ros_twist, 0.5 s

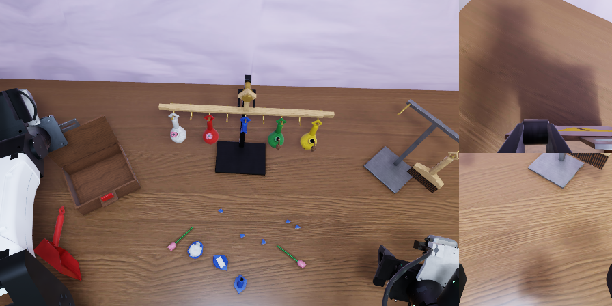R 203 -299 184, 76 -15 -63, -20 -98 0, 96. L 447 466 210, 59 35 -73, 50 -86 0, 18. Camera 66 59 849, 47 -1 -88, 1 -100 2

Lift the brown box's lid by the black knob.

right_twist: {linear: {x: 0.000, y: 0.000, z: 0.000}, angular: {x: 0.00, y: 0.00, z: 0.00}}
right_gripper: {position: 0.096}
left_twist: {linear: {x: 0.038, y: 0.023, z: -0.007}, angular: {x: 0.05, y: -0.07, z: 0.00}}
left_gripper: {position: 0.013}
